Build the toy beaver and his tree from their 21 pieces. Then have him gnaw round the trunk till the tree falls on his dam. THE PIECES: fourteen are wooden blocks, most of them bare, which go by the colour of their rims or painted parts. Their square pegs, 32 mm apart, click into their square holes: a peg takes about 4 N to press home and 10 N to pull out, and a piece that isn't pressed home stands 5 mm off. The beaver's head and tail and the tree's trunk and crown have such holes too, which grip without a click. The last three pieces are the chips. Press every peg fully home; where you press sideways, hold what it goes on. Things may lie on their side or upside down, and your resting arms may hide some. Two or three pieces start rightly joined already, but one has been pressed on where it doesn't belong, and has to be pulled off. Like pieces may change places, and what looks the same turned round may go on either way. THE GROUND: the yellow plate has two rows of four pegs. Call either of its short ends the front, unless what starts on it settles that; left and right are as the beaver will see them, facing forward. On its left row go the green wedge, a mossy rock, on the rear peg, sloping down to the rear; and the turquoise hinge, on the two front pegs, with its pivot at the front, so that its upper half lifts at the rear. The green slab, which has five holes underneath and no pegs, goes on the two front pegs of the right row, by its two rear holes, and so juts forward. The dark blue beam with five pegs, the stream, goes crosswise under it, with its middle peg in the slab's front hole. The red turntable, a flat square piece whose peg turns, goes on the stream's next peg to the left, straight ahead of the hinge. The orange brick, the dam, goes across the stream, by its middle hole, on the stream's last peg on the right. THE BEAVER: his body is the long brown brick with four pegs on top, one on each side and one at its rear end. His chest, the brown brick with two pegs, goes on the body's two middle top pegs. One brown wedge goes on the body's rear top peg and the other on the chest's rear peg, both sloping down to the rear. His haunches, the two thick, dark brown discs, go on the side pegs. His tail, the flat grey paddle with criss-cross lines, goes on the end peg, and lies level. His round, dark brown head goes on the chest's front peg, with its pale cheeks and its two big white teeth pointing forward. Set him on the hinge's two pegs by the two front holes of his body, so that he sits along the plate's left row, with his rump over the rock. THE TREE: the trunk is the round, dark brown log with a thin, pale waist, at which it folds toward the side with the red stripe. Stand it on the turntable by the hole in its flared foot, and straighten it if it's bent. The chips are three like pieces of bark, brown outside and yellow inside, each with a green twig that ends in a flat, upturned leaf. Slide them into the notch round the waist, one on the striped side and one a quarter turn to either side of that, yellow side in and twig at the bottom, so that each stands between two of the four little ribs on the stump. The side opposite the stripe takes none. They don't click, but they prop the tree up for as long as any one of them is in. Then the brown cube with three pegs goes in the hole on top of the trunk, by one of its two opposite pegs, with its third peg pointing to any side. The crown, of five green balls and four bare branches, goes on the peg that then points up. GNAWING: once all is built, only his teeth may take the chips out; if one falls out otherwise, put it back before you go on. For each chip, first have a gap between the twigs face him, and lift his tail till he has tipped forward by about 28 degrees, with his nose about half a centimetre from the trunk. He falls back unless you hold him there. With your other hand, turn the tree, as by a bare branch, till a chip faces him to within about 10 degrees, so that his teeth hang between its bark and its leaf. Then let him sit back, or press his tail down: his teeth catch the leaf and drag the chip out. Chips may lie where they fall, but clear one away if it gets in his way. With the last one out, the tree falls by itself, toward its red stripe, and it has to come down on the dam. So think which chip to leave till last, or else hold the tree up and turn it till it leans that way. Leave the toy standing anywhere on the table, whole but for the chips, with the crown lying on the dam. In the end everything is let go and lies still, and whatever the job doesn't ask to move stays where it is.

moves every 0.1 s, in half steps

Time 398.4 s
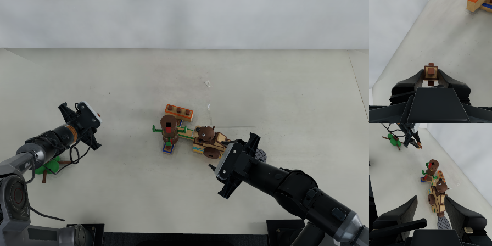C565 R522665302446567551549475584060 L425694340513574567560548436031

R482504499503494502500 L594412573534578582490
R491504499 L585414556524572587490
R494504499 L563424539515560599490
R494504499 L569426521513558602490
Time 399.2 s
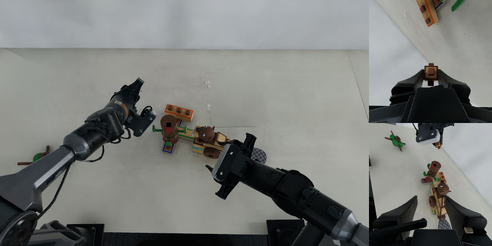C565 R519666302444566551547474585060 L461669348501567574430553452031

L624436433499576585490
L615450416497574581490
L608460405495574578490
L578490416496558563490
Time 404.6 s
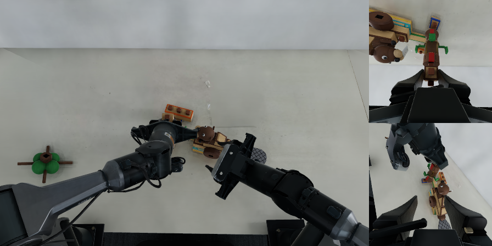C565 R519666302444566551546474585060 L487669327503572569400502502031

L497516501
L497520501
L496520500
L494518499
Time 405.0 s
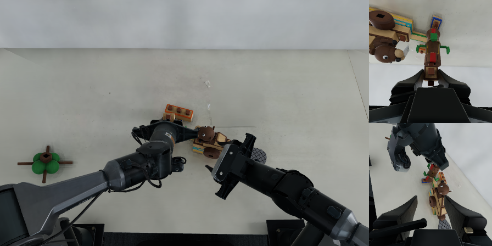C565 R519666302444566551546474585060 L488669327504572569400503503031

L495516497
L493516496
L492514498
L492514498
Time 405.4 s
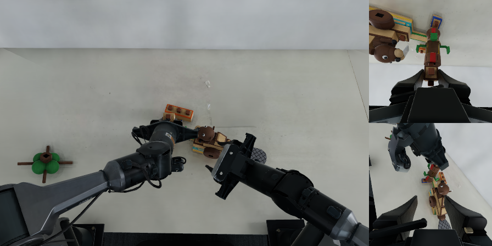C565 R519666302444566551546474585060 L488669327504571570400503503031

L493514496
L495512497
L495512497
L495512497
L498510496
L497510498
L497510498
L498510496
L498510496
L497510498
L498510496
L498510496
L498510496
L497504498
L498498499
L498490499
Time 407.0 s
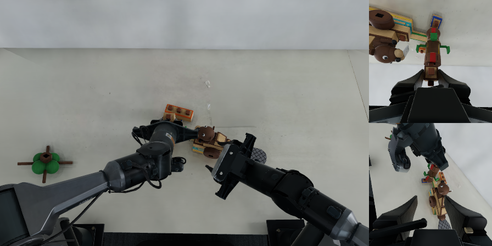C565 R519666302444566551546474585060 L488669327504571570400503504031

L498482499
L495478504
L491474511
L493476512
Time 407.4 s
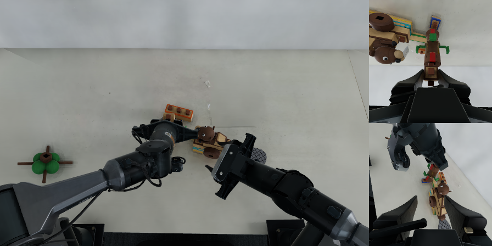C565 R519666302444566551546474585060 L488669327504573568400501504031

L493476512
L500478504
L509480501505500496490
L509480501505500496490
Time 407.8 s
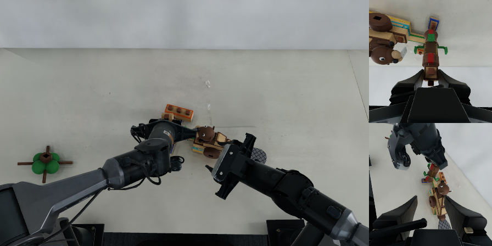C565 R519666302444566551546474585060 L487670327503574568400501503031

L505478503505500496490
L505478503505500496490
L505480503505500496490
L505480503505500496490
L505480503505500496490
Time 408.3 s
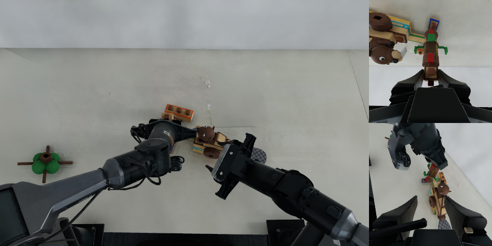C565 R519666302444566551546474585060 L487670327503573568400501503031

L505480503
L503482502
L503482502
L503486502
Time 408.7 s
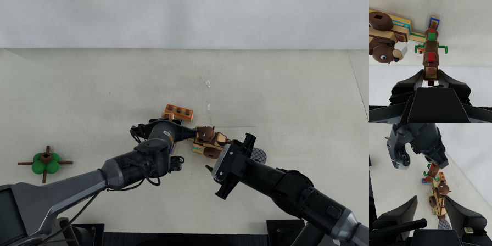C565 R519666302444566551546474585060 L487669327503573568400501503031

L503490502
L503492502
L503494502
L502496501
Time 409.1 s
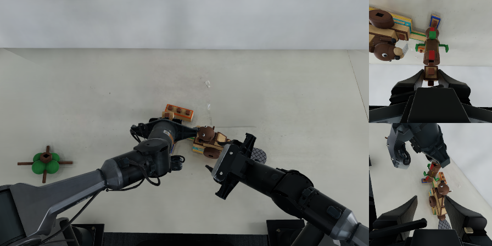C565 R519666302444566551546474585060 L487668327504572569400502503031

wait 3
L498504499
L496506495499498502490
L496508495
L496510495
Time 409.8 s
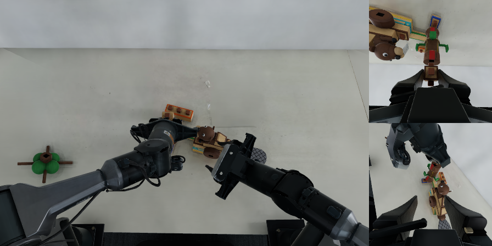C565 R519666302444566551546474585060 L487667327504572569400503503031

L497510498
L497510498
L497510498
L497510498
L497510498
L497510498
L497510498
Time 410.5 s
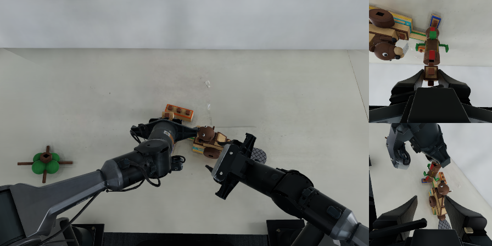C565 R519666302444566551546474585060 L487668327503572569400503502031

L497508498
L498506499
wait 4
L500504500
L500506500
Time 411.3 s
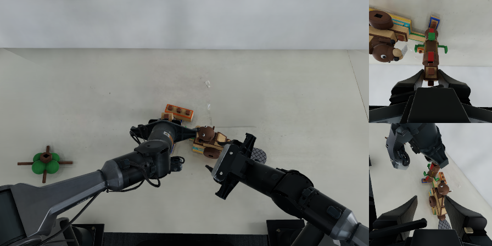C565 R519666302444566551546474585060 L487668327503572569400502502031

L500506500
L500506500
L502504501
L502506501
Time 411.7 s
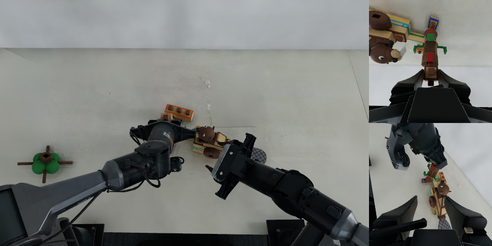C565 R519666302444566551546474585060 L486669327502572569400501501031

L500508500
L500512500
L501516498
L501514498
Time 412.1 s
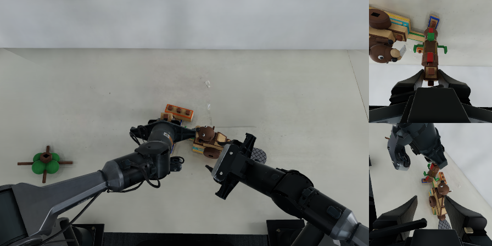C565 R519666302444566551546474585060 L486669327502571570400502501031

L499514497
L499514497
L499514497
L499514497
L499514497
L500514496
L500512496
L500512496
L499512497
L499512497
L499512497
L499512497
L500506496
L502500497
L502492497
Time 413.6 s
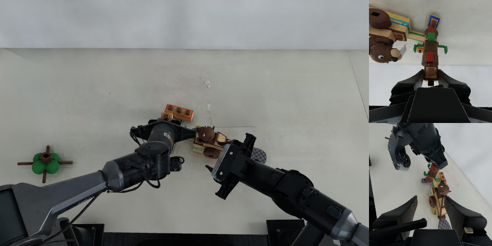C565 R519666302444566551546474585060 L487669327503571570400502502031

L501484498
L495480504
L493476512
L494474515
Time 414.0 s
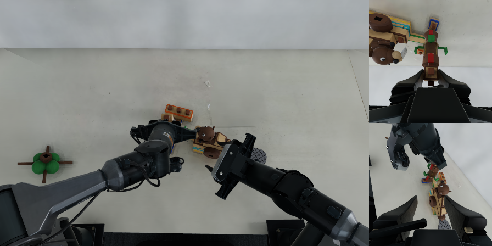C565 R519666302444566551546474585060 L487670327503573568400501503031

L495476513
L501478505
L507482500
L504482500
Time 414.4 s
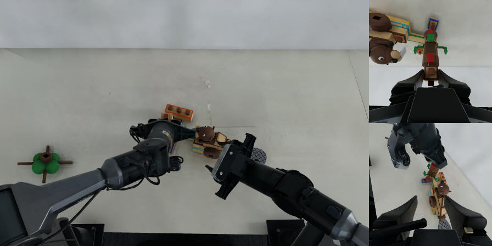C565 R519666302444566551546474585060 L486669327503574568400501503031

L502482504
L500482504
L500482504
L500482504
L500482504
L500482504
L501484503
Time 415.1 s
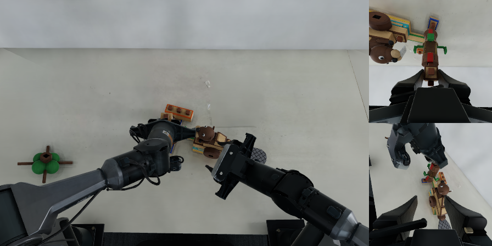C565 R519666302444566551546474585060 L486669327502573568400501502031

L502486504
L503490502
L503492499
L503496499
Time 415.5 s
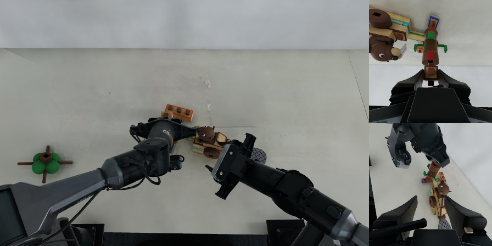C565 R519666302444566551546474585060 L487668328502573569400501502031

L500496500
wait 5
L501502498
L501504498501502498490
L501506498
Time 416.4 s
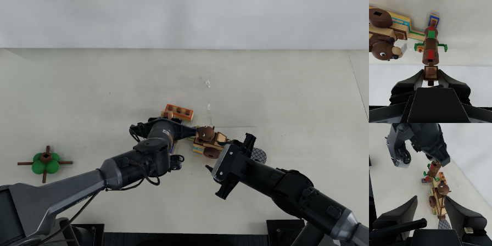C565 R519666302444566551546474585060 L487667328503572569400502502031

L501510498
L498512496
L499512495
L500512496
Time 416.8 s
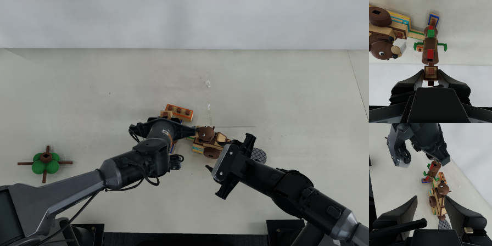C565 R519666302444566551546474585060 L486667328503572570400502502031

L500512496
L500510496
L500508496
L501506498
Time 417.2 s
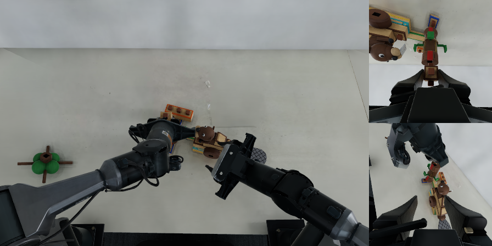C565 R519666302444566551546474585060 L486668327503572569400502502031

hold
hold
hold
hold
L501500498
L503500499
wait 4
L501502498
hold
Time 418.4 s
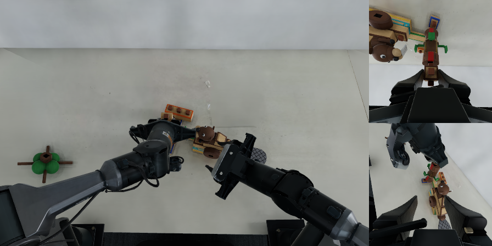C565 R519666302444566551546474585060 L487668327504572569400502503031

L501504498
L500504500
L500506500
L498510499
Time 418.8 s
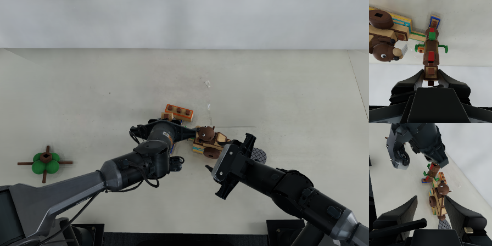C565 R519666302444566551546474585060 L487668327504572570400503502031

L498512499
L498514499
L499516497
L502518497
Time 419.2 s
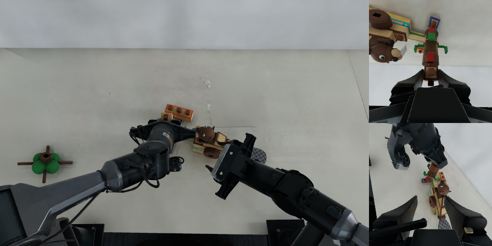C565 R519666302444566551546474585060 L486669327503572570400503502031

L502516497
L501512498
L499510497
L499510497
L499510497
L499510497
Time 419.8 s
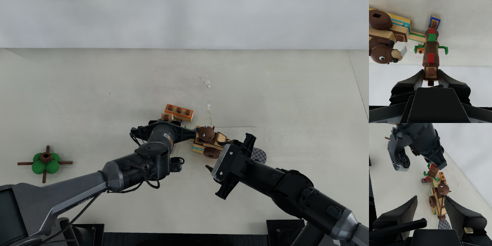C565 R519666302444566551546474585060 L487670327503571570400503502031

L499510497
L499508497
L499508497
L499508497
L498508499
L498506499
L497506498
L497506498
L498506499
L498506499
L498504499
L498504499
L498504499
L498504499
L498504499
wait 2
L498504499
L498504499
L495510497496498502490
L490516497495498504490
L490520494495498504490
L491526492494498503490
L493524492497498505490
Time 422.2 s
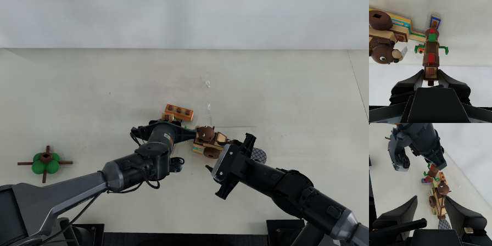C565 R519666302444566551546474585060 L487670327504571570400503503031

L495522493
L494522494496498507490
L490522497492498507490
L490522497490498506490
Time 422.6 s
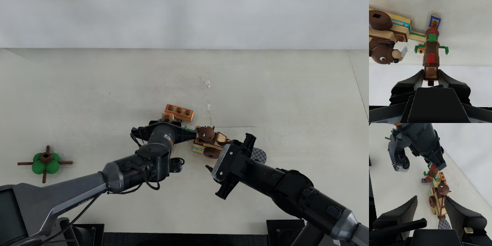C565 R519666302444566551546474585060 L487670327504571571400502504031

L490526494489498503490
L490526494491496499490
L492514498498496496490
L492514493497496501490
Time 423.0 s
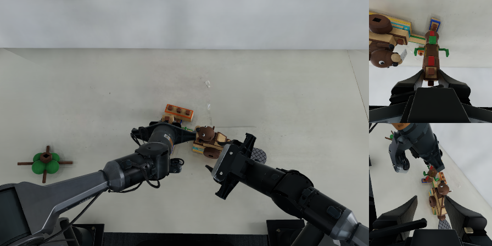C565 R519666302444566551546474585060 L487672327505572569400503504031

L495512493498498503490
L495512493
L494512494
L497504498499498502490
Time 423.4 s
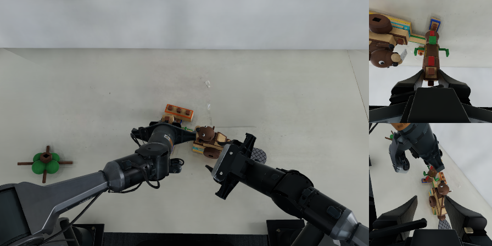C565 R519666302444566551546474585060 L487672327505572569400503504031

L499496502500498500490
L499496502503498499490
L501494503
L501494503
L499494502
L499494502
L501494503
L501496503
L501494503
L502494501
L502496501
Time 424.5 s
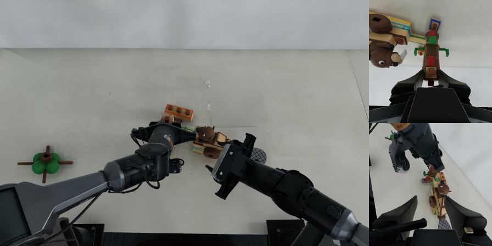C565 R519666302444566551546474585060 L487672327505572569400503504031

L502496501
L502496501
L502496501
L502496501
L502496501
L499496502500500500540
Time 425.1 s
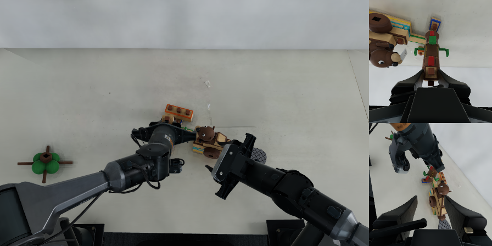C565 R519666302444566551546474585060 L487672327504572569400503503034

L498496503500500500540
L499482490500500500540
L501462478503502499540
L497432452502502497526
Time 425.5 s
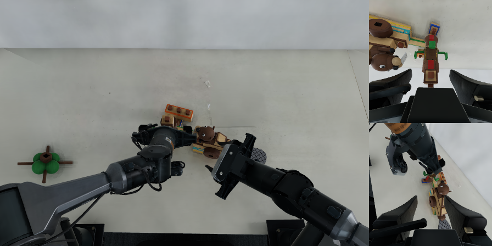C565 R519666302444566551546474585060 L487673325502574568400502502088

L497402434501502494511
L450390455494476483500
L405392485484450472500
L360428523478426466500
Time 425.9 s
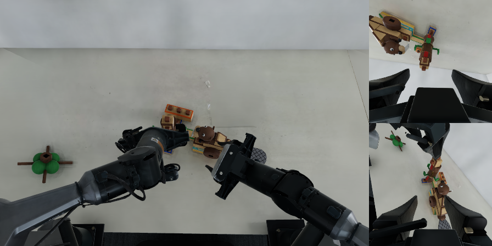C565 R519666302444566551546474585060 L482660317500576565401509490099

L337460542474412464500
L329488545477408464500
L330498538482406464500
L336504524486406464500
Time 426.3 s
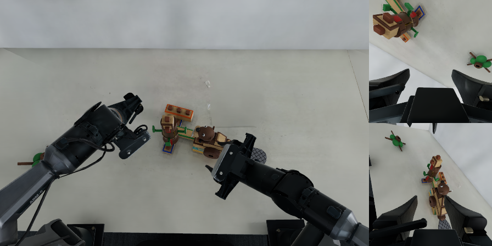C565 R519666302444566551546474585060 L450659325483588545429520433099

L338506513489406463500
L341510499492404461500
L345514489494404462500
L352518477497404461500
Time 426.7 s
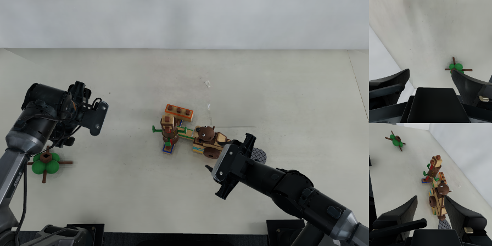C565 R519666302444566551546474585060 L426662325481594530474524407099

L356524466497404461500
L362532451500402461500
L368540440501402462500
L379552430504400461500
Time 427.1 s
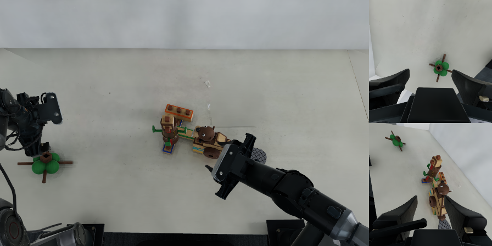C565 R519666302444566551546474585060 L400670316490598517542519411099

L386560425505400459500
L413584434507410460500
L438604443506422462500
L474606469503452474500
